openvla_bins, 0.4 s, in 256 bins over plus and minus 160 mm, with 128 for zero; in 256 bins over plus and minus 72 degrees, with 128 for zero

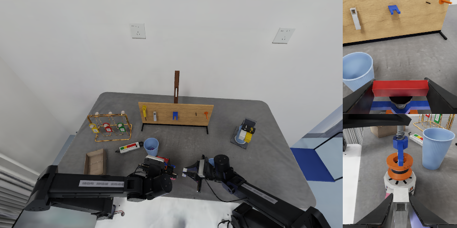R 69 278 719, -90 7 44, 26 -71 65, 16. L -41 213 692, 23 -37 90, 97 20 -17, 58. Camera 845, 1 -67 -75

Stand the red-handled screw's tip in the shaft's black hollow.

112 128 134 129 128 129 0 129 137 137 128 128 128 126
